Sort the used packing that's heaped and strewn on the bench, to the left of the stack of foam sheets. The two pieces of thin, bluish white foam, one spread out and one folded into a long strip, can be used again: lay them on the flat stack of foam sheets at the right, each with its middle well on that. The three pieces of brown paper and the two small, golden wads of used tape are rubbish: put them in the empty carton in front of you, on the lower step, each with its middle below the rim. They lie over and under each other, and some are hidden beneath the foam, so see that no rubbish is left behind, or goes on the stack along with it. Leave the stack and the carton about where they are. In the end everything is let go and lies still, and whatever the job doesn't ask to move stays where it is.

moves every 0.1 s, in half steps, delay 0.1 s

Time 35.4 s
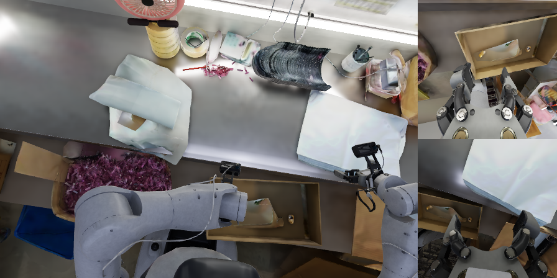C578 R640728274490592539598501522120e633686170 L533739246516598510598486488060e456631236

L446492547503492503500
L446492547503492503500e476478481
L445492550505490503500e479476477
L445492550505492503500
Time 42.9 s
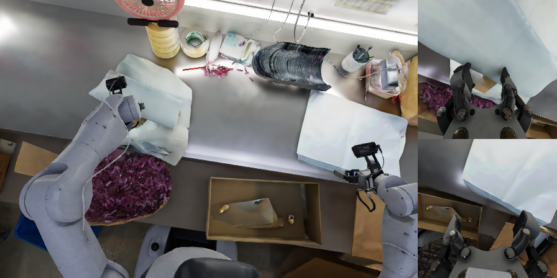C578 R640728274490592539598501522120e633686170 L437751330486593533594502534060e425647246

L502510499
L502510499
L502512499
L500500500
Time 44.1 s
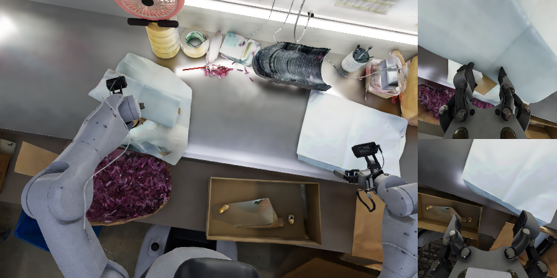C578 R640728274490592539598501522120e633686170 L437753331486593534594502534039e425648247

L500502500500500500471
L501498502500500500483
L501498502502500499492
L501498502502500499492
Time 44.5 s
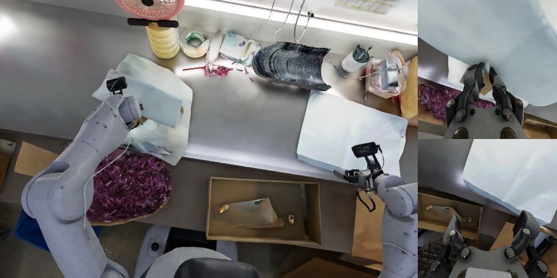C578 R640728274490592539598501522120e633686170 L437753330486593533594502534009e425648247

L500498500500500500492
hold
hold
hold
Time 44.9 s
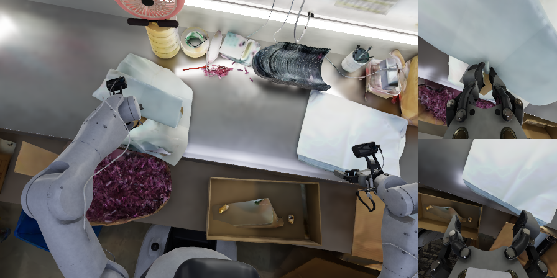C578 R640728274490592539598501522120e633686170 L437753330486593534594502534009e425648247

hold
hold
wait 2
L506454498501500498492
L514406496503502495492
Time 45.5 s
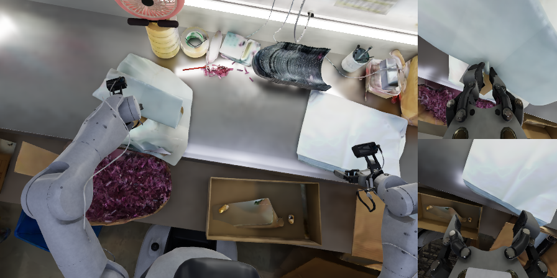C578 R640728274490592539598501522120e633686170 L437752330486593533594502534009e425646246

L515378502505502495492
L514382498504500493492
L514382496504500493492
L514384496502502493492
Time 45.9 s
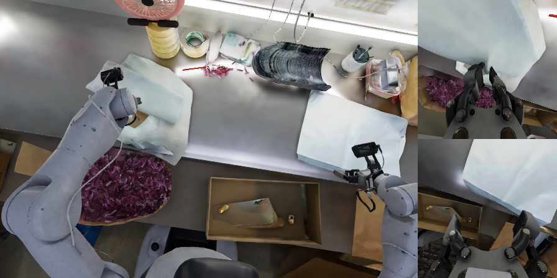C578 R640728274490592539598501522120e633686170 L440730329491593535594497533009e423636239

L524386496504502493493e486468464
L534386497507502494493e491472467
L560404490504502491493
L575420486504502491493
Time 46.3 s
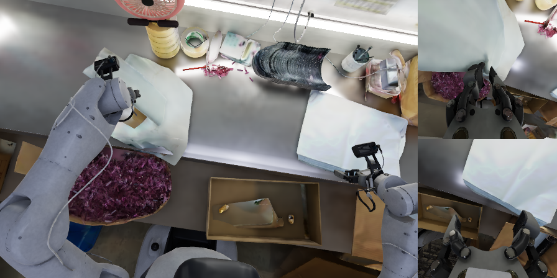C578 R640728274490592539598501522120e633686170 L446708328496593537594491532009e422629232

L581452485504504493493
L576476484503504495493
L568490484501502496493
L571496485501502496493
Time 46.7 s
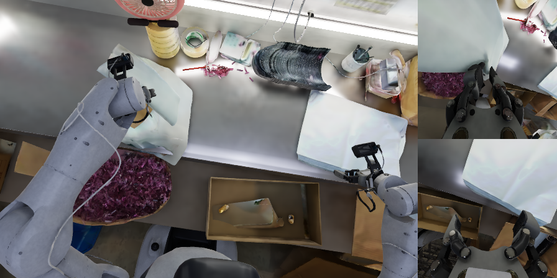C578 R640728274490592539598501522120e633686170 L461699325501592539594486531009e426626229

L573504485503502495493
L570510483
L568512482499502498493
L572510483501504496493
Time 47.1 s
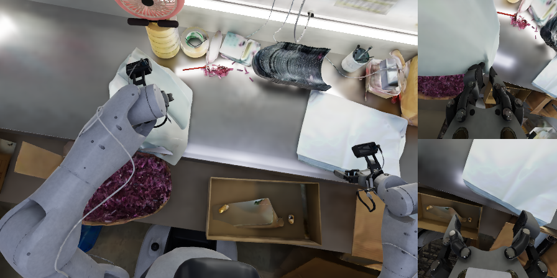C578 R640728274490592539598501522120e633686170 L475699322504591540594483531008e430625230

L570512483
L570512483501502498493e542496501
L573512485501502496493e548494500
L566510484
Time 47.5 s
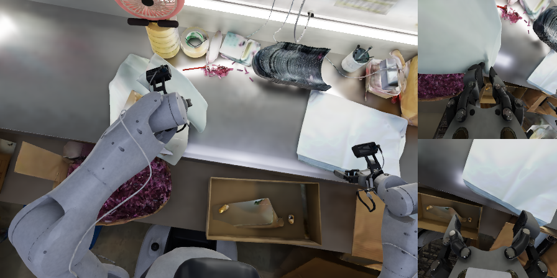C578 R640728274490592539598501522120e633686170 L489701319507591541593479529008e436625231

L565508487501502498493
L573510485501502496493
L570512483
L568512484501502498493e552498494
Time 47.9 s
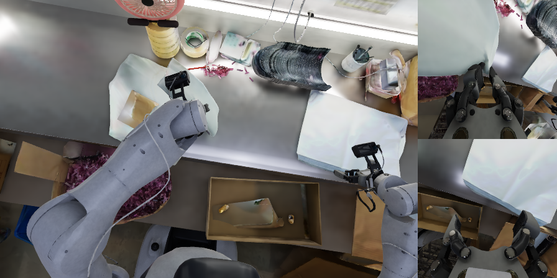C578 R640728274490592539598501522120e633686170 L503702316510590542593477528008e444625231

L571512485503502495493e556498491
L563510487
L563516487501502498493
L568526484501502496493
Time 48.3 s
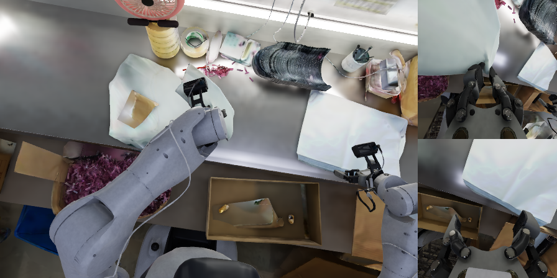C578 R640728274490592539598501522120e633686170 L516704313513590543593474527008e453626231

L564532485501502496493
L556542485e548516500
L550552487e549520504
L542554487498500501493
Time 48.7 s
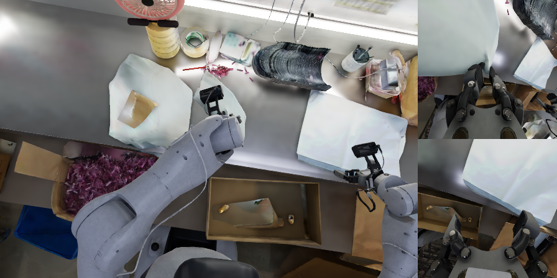C578 R640728274490592539598501522120e633686170 L529711310516589543592471526008e460629232

L532562489494500502493
L527568491493500504493
L520570490493498504493
L511572493495498503493
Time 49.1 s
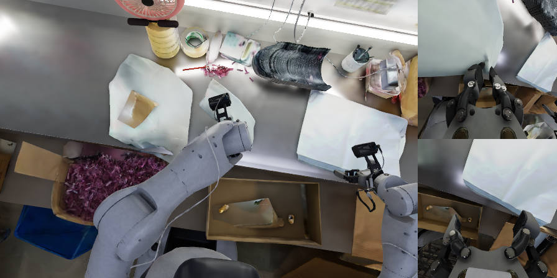C578 R640728274490592539598501522120e633686170 L535723308514591540592473528008e467636235

L503576495495498505493
L500574494495498505493
L500574494495498503493
L501572496495498503493e504548530
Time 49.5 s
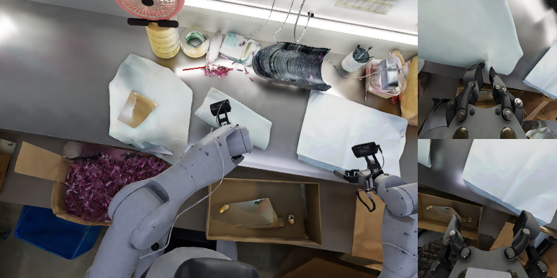C578 R640728274490592539598501522120e633686170 L536737307511592537593477530008e471643239

L499570496495498503493e501550529
L503546495
L501534498496500501493
L502532499
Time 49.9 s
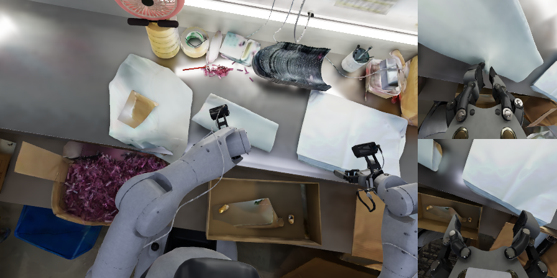C578 R640728274490592539598501522120e633686170 L536748307509593535593480531008e472650243

L499536496497500503493
L499532498
L499524498e495522512
L499520498e493520512
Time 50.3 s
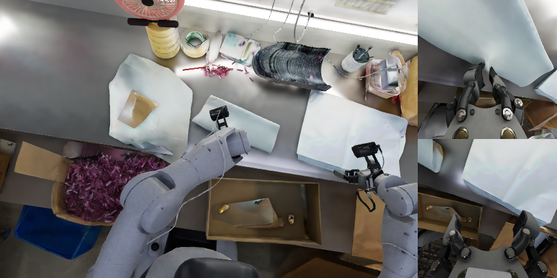C578 R640728274490592539598501522120e633686170 L536754307507594534593481532008e473654244

L501516498496498499493
L499514498
L500512500
L501512498
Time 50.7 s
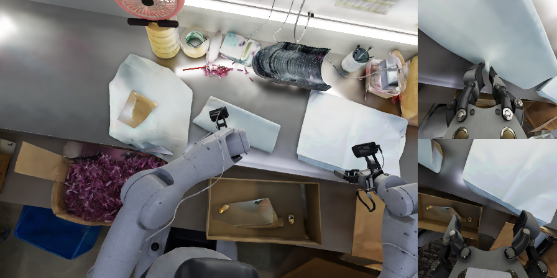C578 R640728274490592539598501522120e633686170 L536757306507594532593482533008e473657246

L502512499
L502510499
L500506500
hold
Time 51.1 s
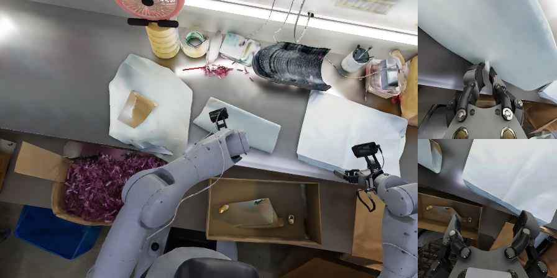C578 R640728274490592539598501522120e633686170 L536758306507594532593482533008e473658246

hold
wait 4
L500500500501500502530
L500500500501500502530
L499500498500500500523
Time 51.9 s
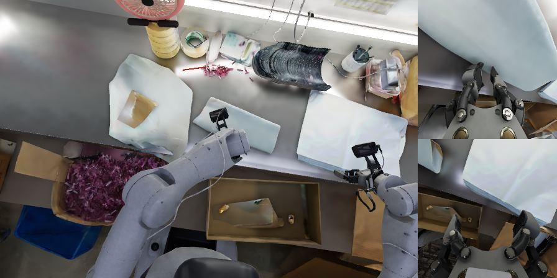C578 R640728274490592539598501522120e633686170 L536759306507594533593482532022e473658246

L498500501500500500506
hold
hold
hold
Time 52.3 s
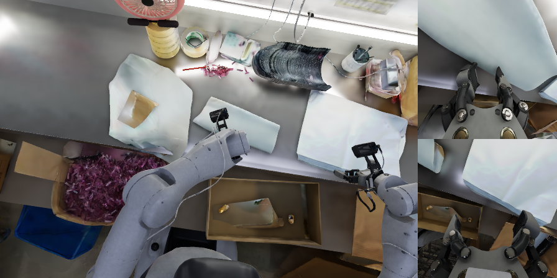C578 R640728274490592539598501522120e633686170 L536759306507594533593482532037e473658246

hold
hold
hold
hold
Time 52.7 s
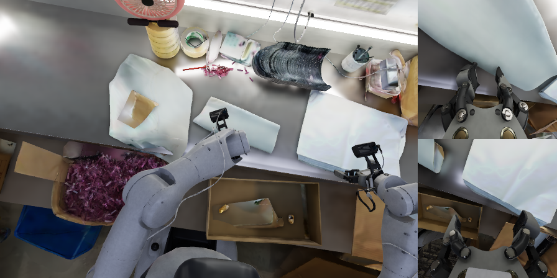C578 R640728274490592539598501522120e633686170 L536759306507594533593482532037e473658246

hold
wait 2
R472502512500498500460 L480478503498506501540
R445506521499498498460 L460456506497512503540
R432508524499496498460 L452444513499512502540
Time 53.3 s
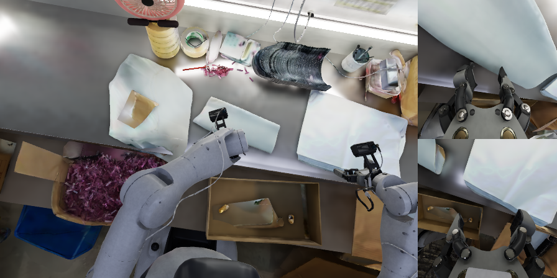C578 R637728275491592539598501521099e633686171 L533756306507595531594483530058e471656246

R430510525498496501472 L451452511497512503540
R430510525498496501483 L445458510497514505540
R434508524498496499493 L447462512499512504526
R432510524 L445468510497512503511
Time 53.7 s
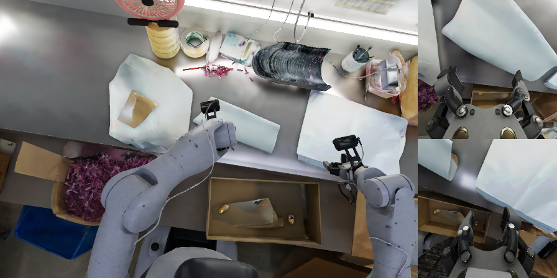C578 R624729280490592538597501523061e632686176 L523747308507596528597487521114e464647245

R428510525 L439476512497514503500
R431510522 L440478514499512504500
R433510522498496499500 L439486510497512505500
R430510525 L434490509497514503500
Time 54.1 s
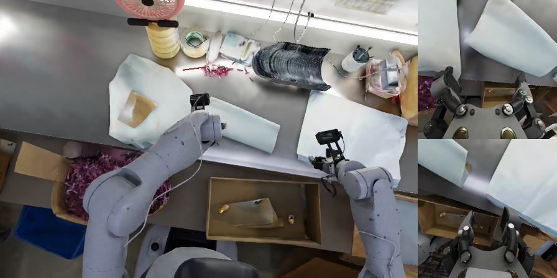C578 R611731285491592538597500523061e631686182 L511742310507596526599489511120e457642244

R431510522 L435494511497512503500
R431508522498496501500e488484540 L437496511497510505500
R430510525e485480545 L435500511497512505500
R436504525498496499500 L437502511497512503500e460500504
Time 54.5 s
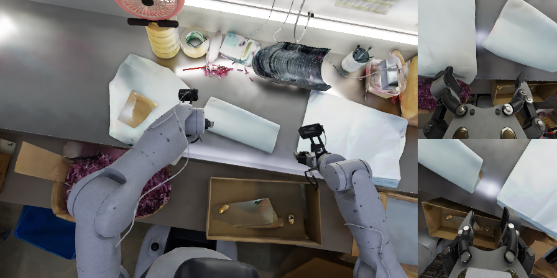C578 R598733289490593536597501524061e629685190 L498741313507597523600492502120e451640244

R434504524 L435502511497510503500e458502505
R430506525 L437502511497512503500
R434508524 L439504510497512503500
R434510524498496499500 L437502511497512503500
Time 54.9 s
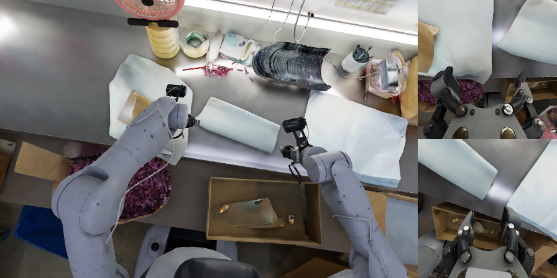C578 R585733294490593536597501525061e625683199 L485741315506598520600495493120e444639244

R430510525e470482549 L433500512497512503500
R431510522e469478546 L435500513499510504500
R436510523 L435500513499510504500
R434514524498498499500 L435500511497512503500
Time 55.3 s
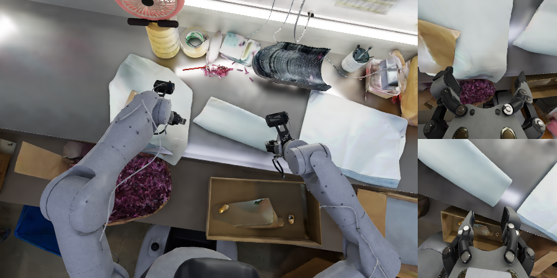C578 R572735298490593534597501526061e619681208 L472741317505598518599497484120e438640245

R435516521 L437502513497510503500e464512505
R437526521 L437508513497512503500e465516507
R435532521 L439514510497514503500
R439534518498496499500 L439514510497510503500
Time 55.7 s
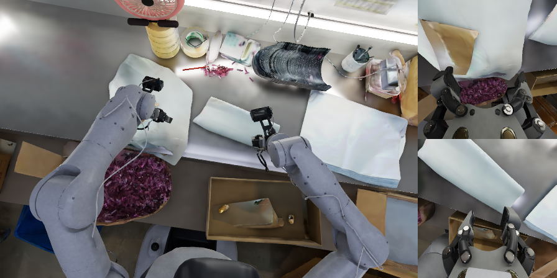C578 R560739303490594534597501526061e612681216 L459741320505599516597500475120e433642245

R443540517e460502536 L439520510497512503500
R449546518e459504534 L439526512497512503500
R456546514498498499500 L444526509497510505500
R471528508 L466518505499506502500
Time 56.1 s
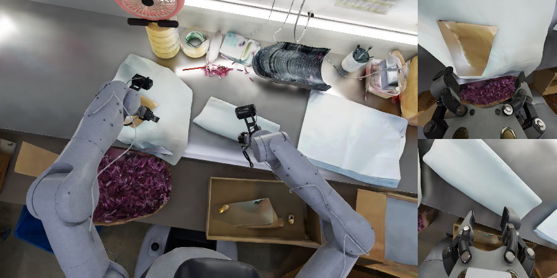C578 R550746307490594533596501528061e605682223 L447745322503599513594501466120e429646247

R476526504 L476516502498506501500
R479526508 L476518504498506501500
R479530506498500499500 L474520503499504502500
R485524504 L480518501499504502500
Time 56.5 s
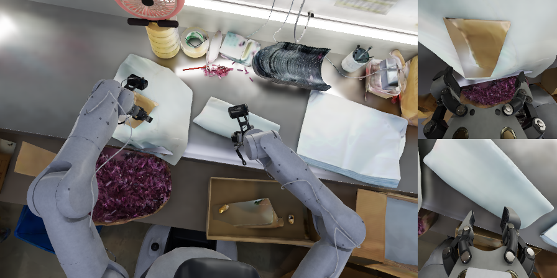C578 R545751309490594532596501528061e601684226 L441748323503599512593502462120e427649248

R486520504 L484514502
R490516503 L488510503500504500500
R492514502 L490510503
R492512502 L492508502
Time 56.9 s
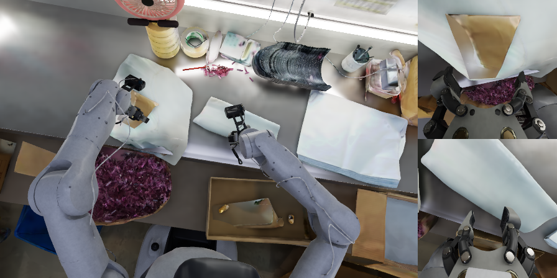C578 R543754309490594532596501528061e599686227 L438750323502599512592503460120e427651249

R492510502 L492508500498502501500
R492510502 L492508502
R494512502 L492508500498504501500
R496510501498498501500 L496506499
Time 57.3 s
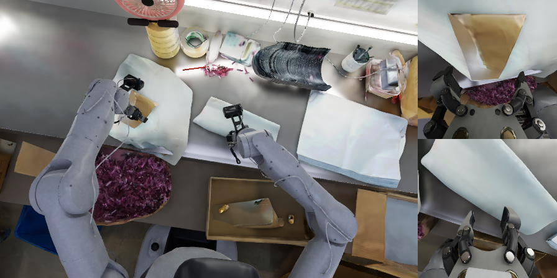C578 R541756310490594532596501528061e598686228 L436751324502599511591503459120e426652249

R498506501 L498504499
hold
hold
hold
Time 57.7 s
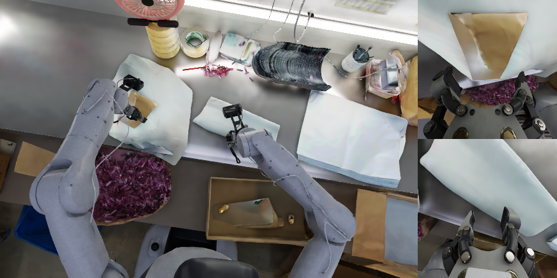C578 R541757310490595531596501529061e597687228 L436752324502599511591503458120e426652250

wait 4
R500502500 L502506499
R500506500 L502510501
R502508499 L502510501
R502508501 L503508503
R502506501 L503508503
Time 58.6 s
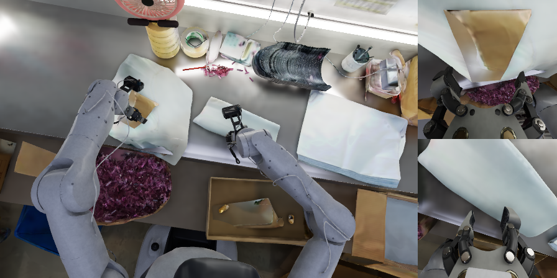C578 R541758310490595530596501529061e597687228 L435754324502599510591503458120e426653250

R502504501 L505506503
R502506501 L505506503
R502506501 L505508505
R502508501 L505510503
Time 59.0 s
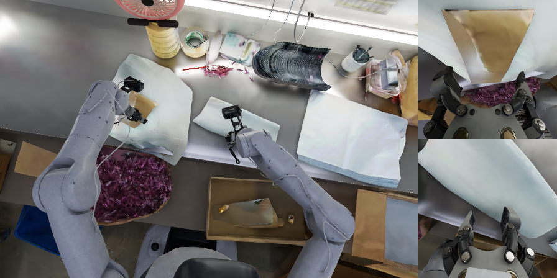C578 R541759310490595530596501529061e597688228 L435755324502599510591503458120e426654251

R503508503 L505510503
R503508503 L505508503
R502504501 L505506503
R501504502 L505506503
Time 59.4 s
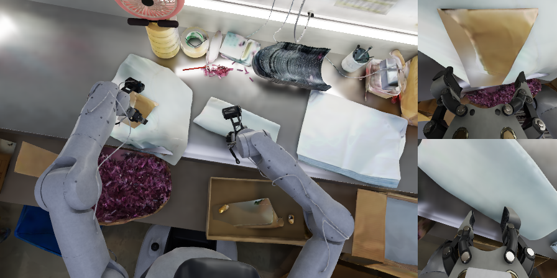C578 R541761310490595530596501529061e597689228 L435757324502599510591503458120e427656251

R501506502 L503508503
R501508502 L503508503
R500508500 L505508503
R500508500 L505508503
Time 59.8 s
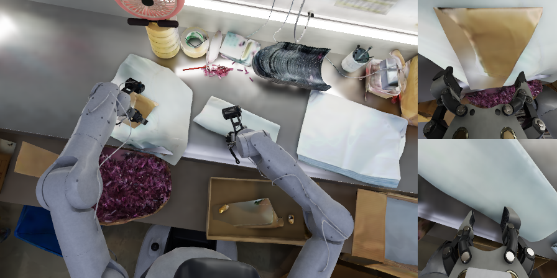C578 R541762310490595531596501529061e597689228 L435759324502599510591503458120e427657252

R500508500 L505506503
R502508499 L505506503
R502508499 L505508503
R502510499 L504510501
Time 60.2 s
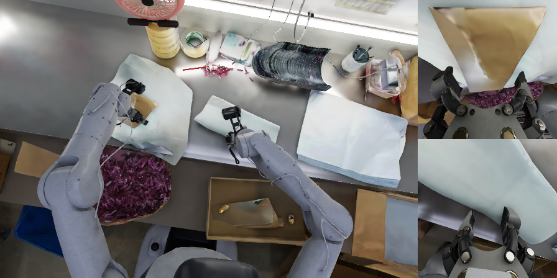C578 R541763310490595531596501529061e597690228 L436761324502599510591503458120e427658252

R502512499 L503510503
R500500500 L500500500
R500500500 L500500500
hold
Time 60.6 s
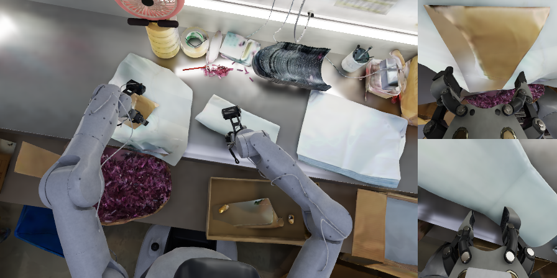C578 R541763310490594531596501529061e597690228 L436762324502599510591503458120e427658252

hold
hold
hold
R502502499500500500460 L501496502500500500460
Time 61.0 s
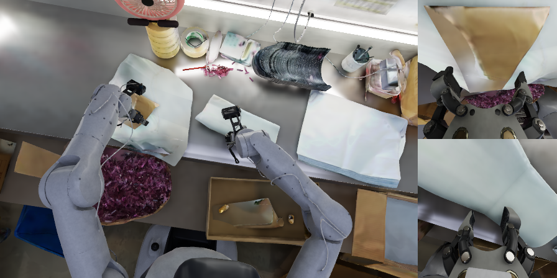C578 R541763311490594531596501529061e597690228 L436762324502599511591503458120e427658252

R500502500500500500460 L501494502500500500460
R500502500500500500460 L500496500500500500460
R500500500500500500471 L502496499500500500460
R500498500502500501483 L501498498500500500460
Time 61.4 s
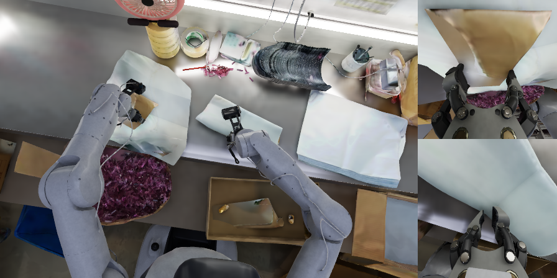C578 R541763310490595531596501529013e597690228 L436761324502599511591503458086e427658252

R501498502502500501493 L499500498500500500460
R501498502500500500493 L500500500500500500460
R501496502500500500493
R498496501
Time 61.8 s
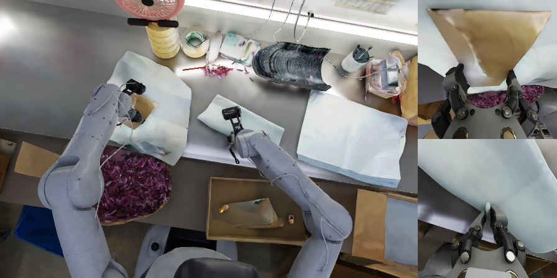C578 R541764310490595531596501529008e597690228 L436761324502599511591503458086e427658252

hold
hold
hold
hold
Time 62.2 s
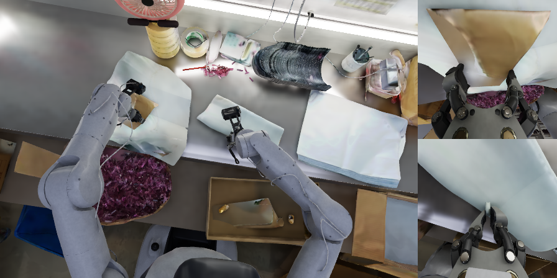C578 R541763310489595531596501529008e597690228 L436761324502599511591503458086e427658252

hold
hold
R508454500501502498493 L511458489500502500490
R518406499503504495493 L523414477500506500490
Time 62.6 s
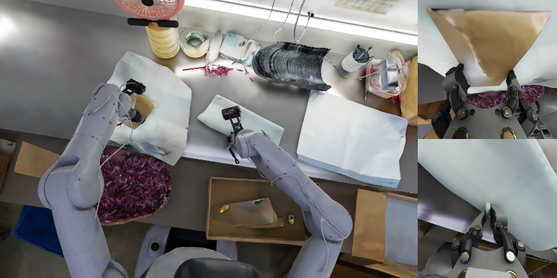C578 R542762310490595531596501529008e597689228 L436760323502599510590503457086e427656251

R522376505507506494493 L540396471502508499490
R524376504507506494493 L547404461504508499490
R519396501505504495493 L548434456501508498490
R515414502505504497493 L546454463501506498490e492458469
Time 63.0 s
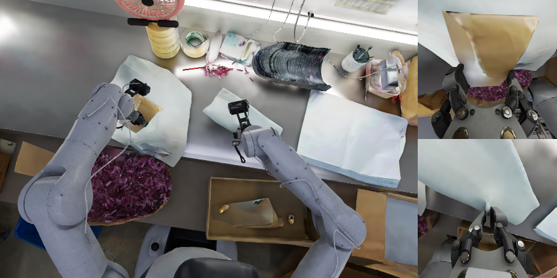C578 R546740310495594534597496525008e599679227 L443743316503599511588503453086e426643245

R513424501 L546468463502504499490e493468475
R510448499501502498493 L533476475
R513448501503502497493 L534484472501506498490
R515440500503504495493e497450488 L540490464
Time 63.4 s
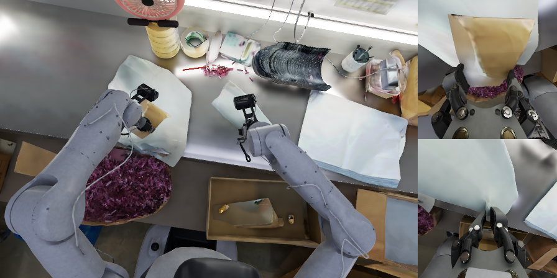C578 R549727310497593536597494523008e600671225 L451738310503599511587503451086e426636240

R517426502503504495493e494440485 L551488458500506500490
R515446502503502495493 L536490472
R523454500503502497493 L536494472
R534450497501504496493 L542498464502504499490
